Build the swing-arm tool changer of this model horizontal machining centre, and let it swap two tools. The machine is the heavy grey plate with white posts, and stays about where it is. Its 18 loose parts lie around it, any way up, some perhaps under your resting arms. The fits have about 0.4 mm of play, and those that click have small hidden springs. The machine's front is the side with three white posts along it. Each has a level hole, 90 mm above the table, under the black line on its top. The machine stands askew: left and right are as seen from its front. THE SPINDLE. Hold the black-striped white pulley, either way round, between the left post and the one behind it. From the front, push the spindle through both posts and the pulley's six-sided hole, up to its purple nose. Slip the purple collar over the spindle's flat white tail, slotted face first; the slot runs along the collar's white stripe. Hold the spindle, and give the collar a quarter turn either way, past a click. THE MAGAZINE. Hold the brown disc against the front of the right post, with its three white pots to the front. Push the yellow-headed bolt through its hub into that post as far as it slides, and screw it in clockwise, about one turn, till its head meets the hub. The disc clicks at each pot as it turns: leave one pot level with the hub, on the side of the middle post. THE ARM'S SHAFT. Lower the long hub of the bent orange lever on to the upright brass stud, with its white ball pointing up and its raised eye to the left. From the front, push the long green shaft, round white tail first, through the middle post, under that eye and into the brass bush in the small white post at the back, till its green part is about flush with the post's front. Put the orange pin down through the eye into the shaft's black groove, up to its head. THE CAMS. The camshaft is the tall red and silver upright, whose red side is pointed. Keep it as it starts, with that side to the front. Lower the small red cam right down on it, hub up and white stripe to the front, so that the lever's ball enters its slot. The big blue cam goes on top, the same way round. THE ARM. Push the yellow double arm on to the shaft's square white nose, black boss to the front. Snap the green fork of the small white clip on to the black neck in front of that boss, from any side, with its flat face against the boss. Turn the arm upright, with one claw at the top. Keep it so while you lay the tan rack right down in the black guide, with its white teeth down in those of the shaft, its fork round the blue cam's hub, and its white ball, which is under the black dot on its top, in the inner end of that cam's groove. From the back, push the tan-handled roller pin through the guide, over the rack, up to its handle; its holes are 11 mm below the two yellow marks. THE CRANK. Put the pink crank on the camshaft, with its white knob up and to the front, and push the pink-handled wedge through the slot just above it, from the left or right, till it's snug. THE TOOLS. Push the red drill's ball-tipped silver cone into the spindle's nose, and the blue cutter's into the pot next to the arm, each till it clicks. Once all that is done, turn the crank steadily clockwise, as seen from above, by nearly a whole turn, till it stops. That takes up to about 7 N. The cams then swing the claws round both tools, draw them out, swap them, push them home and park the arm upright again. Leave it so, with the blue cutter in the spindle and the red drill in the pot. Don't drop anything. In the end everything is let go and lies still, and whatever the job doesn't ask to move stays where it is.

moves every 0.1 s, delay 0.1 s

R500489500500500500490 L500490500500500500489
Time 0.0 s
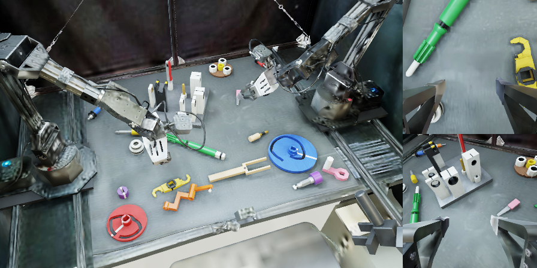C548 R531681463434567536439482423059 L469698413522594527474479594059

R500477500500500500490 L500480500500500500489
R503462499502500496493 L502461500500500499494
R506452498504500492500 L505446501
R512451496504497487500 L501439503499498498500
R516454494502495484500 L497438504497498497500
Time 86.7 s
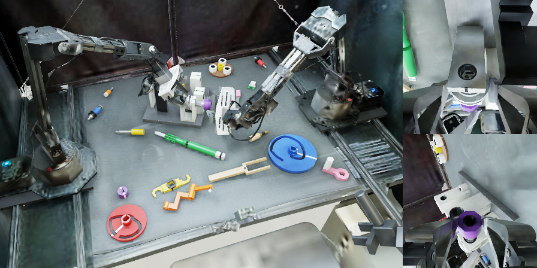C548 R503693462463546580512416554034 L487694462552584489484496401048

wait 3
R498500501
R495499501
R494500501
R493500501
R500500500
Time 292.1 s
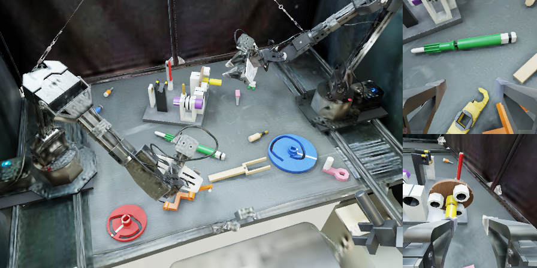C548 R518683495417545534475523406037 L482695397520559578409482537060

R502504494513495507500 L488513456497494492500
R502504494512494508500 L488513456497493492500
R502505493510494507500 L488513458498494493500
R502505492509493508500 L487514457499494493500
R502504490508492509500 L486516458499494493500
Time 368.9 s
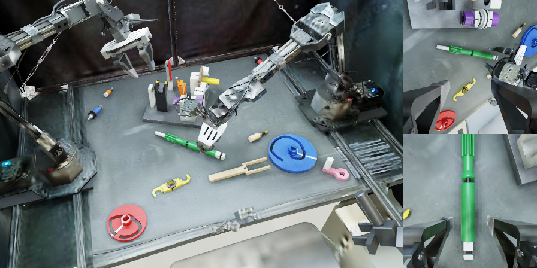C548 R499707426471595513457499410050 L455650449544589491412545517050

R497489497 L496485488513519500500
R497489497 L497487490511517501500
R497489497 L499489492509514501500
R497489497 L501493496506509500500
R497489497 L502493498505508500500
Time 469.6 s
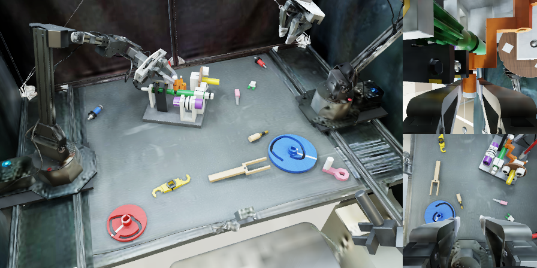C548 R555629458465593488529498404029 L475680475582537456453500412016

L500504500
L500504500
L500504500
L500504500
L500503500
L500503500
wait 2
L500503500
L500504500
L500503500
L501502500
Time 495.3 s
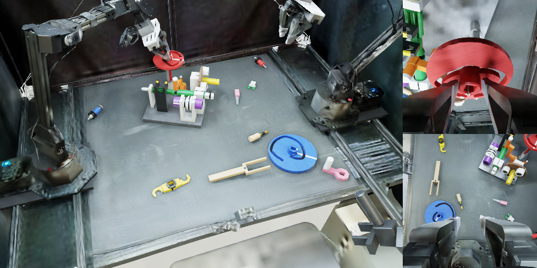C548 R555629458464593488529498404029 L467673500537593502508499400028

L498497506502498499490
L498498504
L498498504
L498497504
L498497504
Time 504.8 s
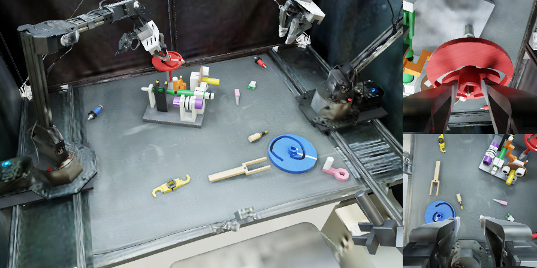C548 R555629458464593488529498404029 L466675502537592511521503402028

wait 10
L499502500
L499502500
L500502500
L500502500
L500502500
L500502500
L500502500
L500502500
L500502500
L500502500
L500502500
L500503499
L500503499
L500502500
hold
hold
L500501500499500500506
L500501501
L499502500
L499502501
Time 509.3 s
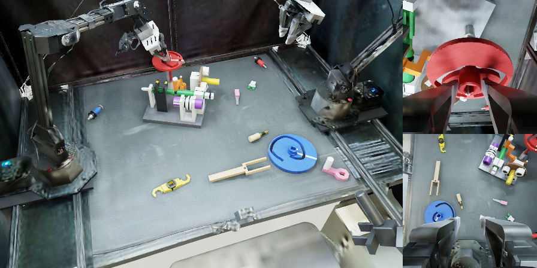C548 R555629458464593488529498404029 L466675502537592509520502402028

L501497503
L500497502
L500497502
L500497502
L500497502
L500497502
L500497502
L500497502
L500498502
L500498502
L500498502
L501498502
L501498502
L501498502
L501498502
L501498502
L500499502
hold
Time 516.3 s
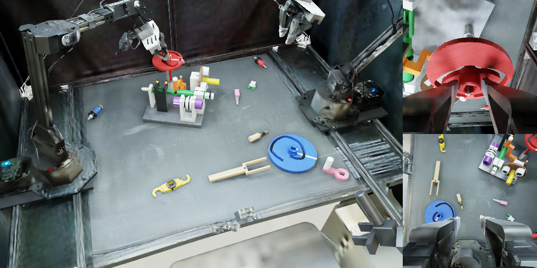C548 R555629458464593488529498404029 L466675502537592510521502402028

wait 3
L500501499
L500502499
L500503500
L500503500
L500502500
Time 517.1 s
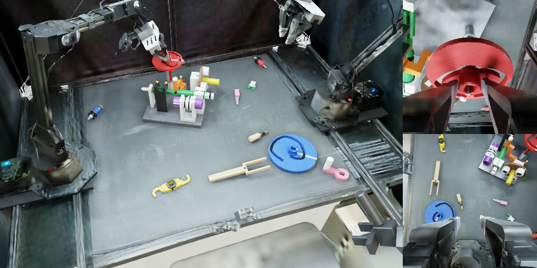C548 R555629458464593488529498404029 L466675502537592510521502402028

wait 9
L500502500
L499503500
L499503499
L500502499
hold
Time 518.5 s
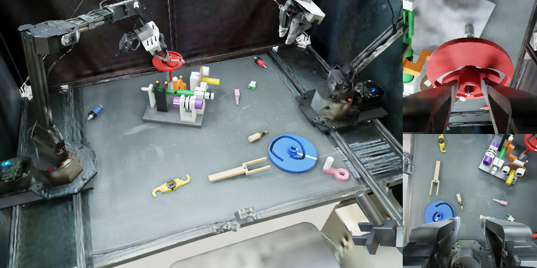C548 R555629458464593488529498404029 L466676502537592510521502402028

L499502499
L499502500
L499502499
L500502499
L499502500
L499502500
L500502499
L500502499
L499502500
L499502500
L500502499
L500502499
L499502500
L499502500
L500502499
L500502499
L500502499
L499502500
L499502500
L500502499
L500502499
L500502499
L499503500
L500503500
L500503500
L500503500
L500502500
L500502500
L500503500
L499503500
L500502500
L500502500
L500503500
L500503500
L500502500
L500503500
L500502500
L500503500
L500502500
L500503500
L500502500
L500503500
L500503500
L500503500
L500502500
L500502500
L500503500
L500502500
L500503500
L500503499499498501500
L499504499499497501500
L498505499500496501500
L498505499500495501500
L498505499499496501500
L498505499498497502500
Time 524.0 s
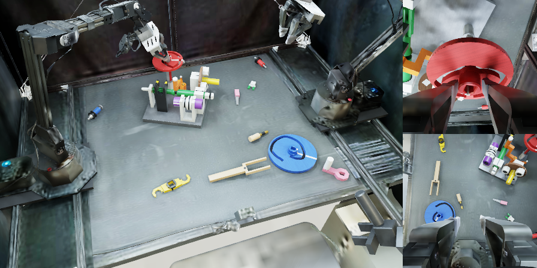C548 R555629458464593488529498404029 L466676502537592512525503403028

L499504499
L498505499
L498505499
L498505499
L498505499
L498505499
L499504499
L499504500
L499503500499500501500
L500502500
L500502500
L500502500
L500502500
L500502500
L500503500
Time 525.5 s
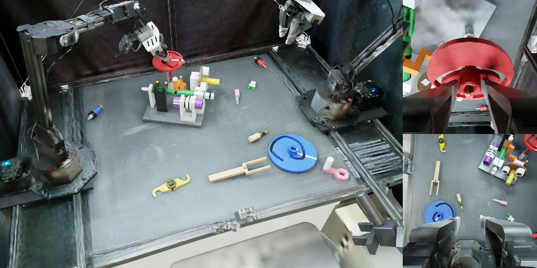C548 R555629458464593488529498404029 L466676502536592512526503403028

L500502500
L500502500
L500502500
L500502500
L500503500
L500503500
L500503500
L500503500
L500503500500502500500
L499503499500504500500
L499504499499505500500
L499504499499505501500
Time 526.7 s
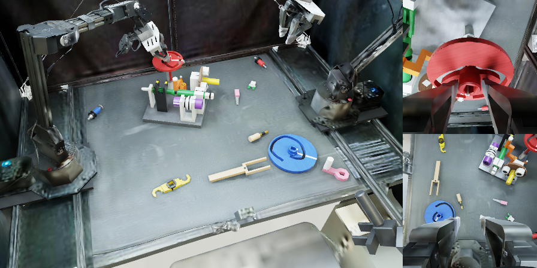C548 R555629458464593488529498404029 L466676502537592511522503403028

L498504499499506501500
L498504499499506501500
L498504499499504500500
L498504499
L499504499
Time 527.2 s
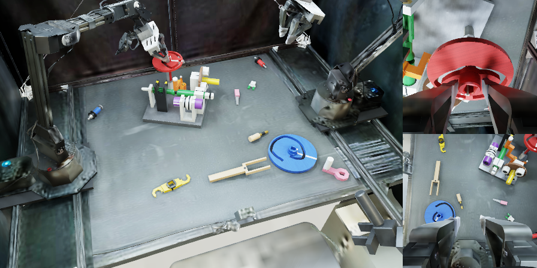C548 R555629458464593488529498404029 L466676502537592509516503401028

L499504499
L499504499
L499504499
L499504499
L499504499
L499504499
L499505500
L499505500
L499504500
L499504500
L499504500
L499504500
L499504500
L499504500
L499504500
L499504500
L499503501
L500503501
L500502501
L500502501
L500502501
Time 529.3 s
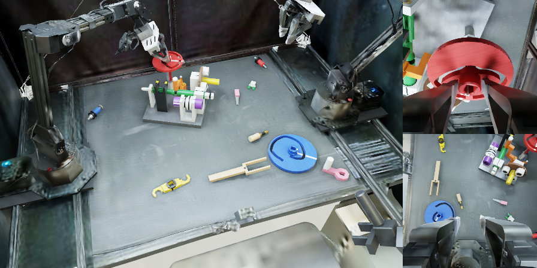C548 R555629458464593488529498404029 L466676502537593508516502401028

L500502501
L500502501
L500502501
L500502501
L500502501
L500502501
L500502501500502500500
L500500501501505500500
L500499500501507500500
L500496501501507499500
L501496501500504499500
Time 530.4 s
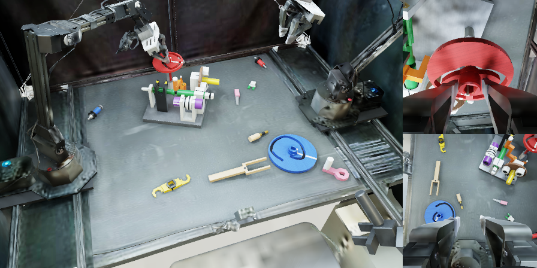C548 R555629458464593488529498404029 L466677502537593505509502400028

L500496501
L500496501
L501496501
L500496500
L501496501
L500496501
L501496501
L501496501
L500496501
L500496501
L500496501
L500496501
L500496501
L500496501
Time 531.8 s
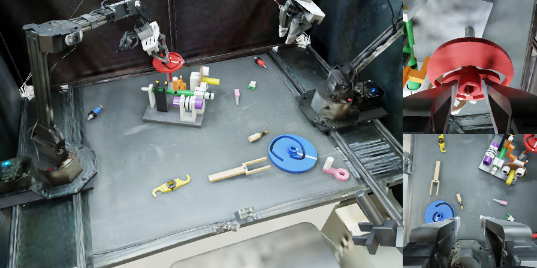C548 R555629458464593488529498404029 L466677502537593505508502400028

L500500500
hold
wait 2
L500501500
L500501501
L500502501
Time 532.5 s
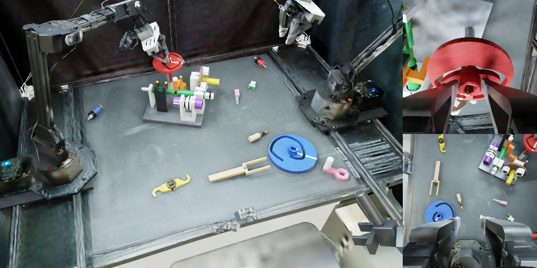C548 R555629458464593488529498404029 L466678502537593505507502400028

L500502501
hold
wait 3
L500502500
L500503500
L500504499
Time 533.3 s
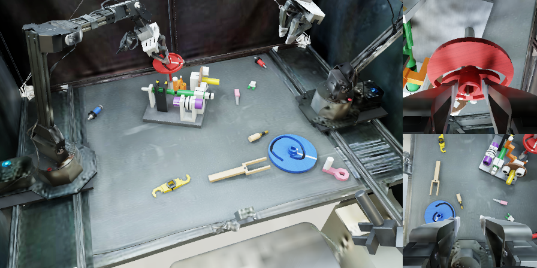C548 R555629458464593488529498404029 L466678502538593505508502400028

L500500500
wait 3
L500502501500499500500
L500503500500497500500
L499504500500496501500
L499505500500495501500
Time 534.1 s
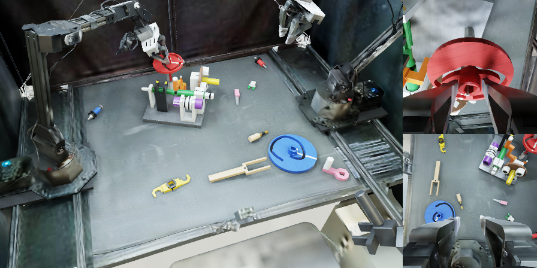C548 R555629458464593488529498404029 L466678502538592506510502401028

L499505500500497501500
L500504500
L500500500500500500500
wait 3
L499502500
L499503499499498501500
L499503499
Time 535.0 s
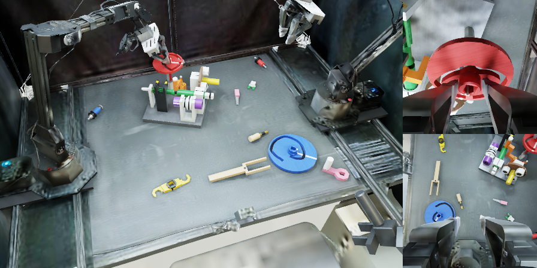C548 R555629458464593488529498404029 L466678502538592507512502401028

L500502499
L500502499
L500502499
L500502499
L499502499
L499502499
L499502499
hold
L500502500500502501500
L500503500500504501500
L499504499500506501500
L499505499499507501500
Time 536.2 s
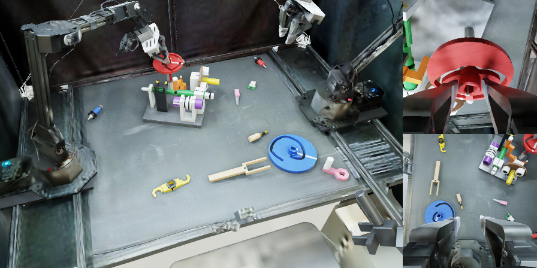C548 R555629458464593488529498404029 L466678502538592507510503401028

L499505499499507501500
L499506499499507501500
L499506499499504501500
L499505499
L499506499
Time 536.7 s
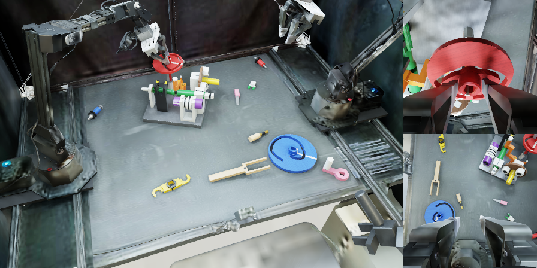C548 R555629458464593488529498404029 L466678502538592505504503400028

L499506499
L499506499
L499506499
L499506499
L499506499
L499505500
L500504500497500501500
L500503500497499502500
L500502500497499502500
L500500501497499502500
L500498501497499502500
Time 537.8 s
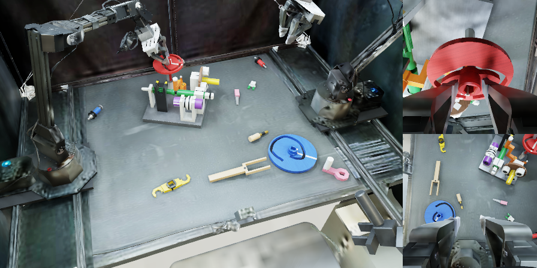C548 R555629458464593488529498404029 L466679502537593502505500400028

L500497500
L500498500
L500498500
L500497501
L500497501
L500497501
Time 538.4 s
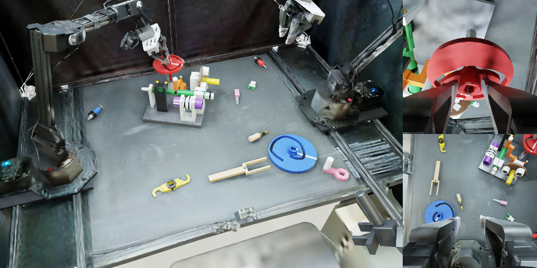C548 R555629458464593488529498404029 L466679502536593501505499400028

L500497500
L500497501
L500497501
L500497501
L500497501
L500497501
L500498501
L500498501
L500497500
L500498500
L500498500
L500498500
L500498500
L500498500
L500498500
L500498500
L500499500
L500500500
L500502500
L500502500
L500504500
L500505500
L500504500
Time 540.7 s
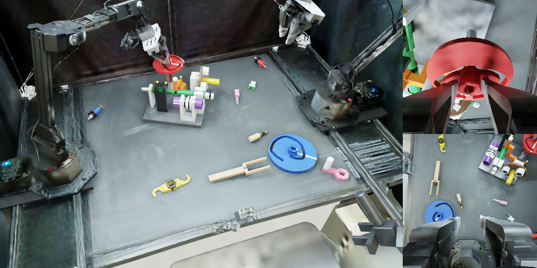C548 R555629458464593488529498404029 L466679502535594501505499400028

L500504500
L500504500
L500504500
L500504500
L500504500
L500504500
L500503500
hold
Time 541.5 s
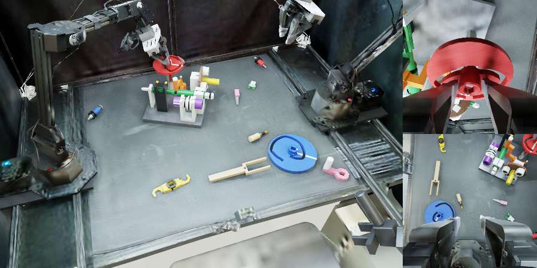C548 R555629458464593488529498404029 L466680502535594501506499400028

hold
hold
hold
hold
L500502500
L500504500
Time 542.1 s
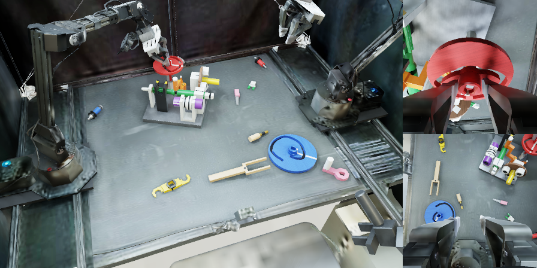C548 R555629458464593488529498404029 L466681502535594501505499400028

L500505500
L500506500
L500504500
L500502500
hold
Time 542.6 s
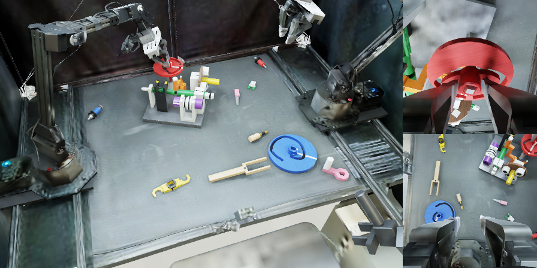C548 R555629458464593488529498404029 L466682502535594501505499400028

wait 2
L500502500
L500504500
L500504500
L500504500
L500506500
L500505500
